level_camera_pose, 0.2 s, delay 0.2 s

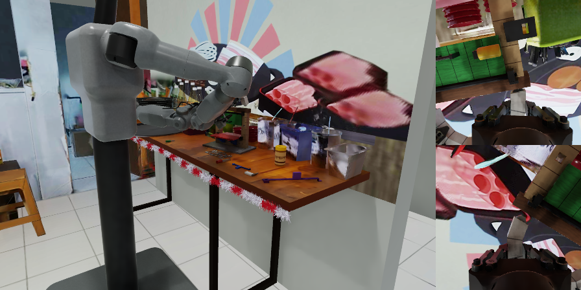R 117 122 1442, 60 -27 75, -57 52 64, 25. L 10 152 1544, 62 -23 75, -78 -18 59, 25. Camera 399, 0 25 97, 100 -1 0
R529530611560473575443552564025 L502538636562477575422482559025

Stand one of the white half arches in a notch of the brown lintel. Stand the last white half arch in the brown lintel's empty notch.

R529533609561474575443552564011 L503539636564489576423481562012
